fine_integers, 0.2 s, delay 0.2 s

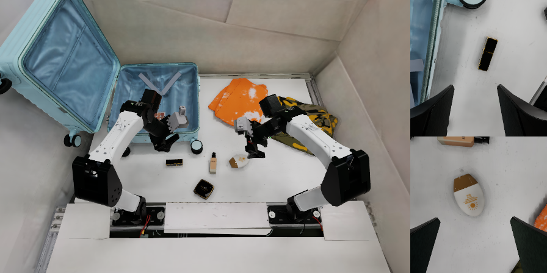R 243 -132 132, 1 63 -78, 100 0 1, 95. L 254 199 144, 11 -43 -90, -95 -32 4, 59. Camera -195 40 927, 52 0 -85, -1 -100 -1
24312,-13206,13192,-18245,-18392,-6607,9507,25363,19913,14422,22830,-16197,4942,5949

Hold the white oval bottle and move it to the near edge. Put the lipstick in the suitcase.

23303,-11354,10298,-15363,-20948,-4866,9507,23355,18411,10123,20063,-18576,5080,5438
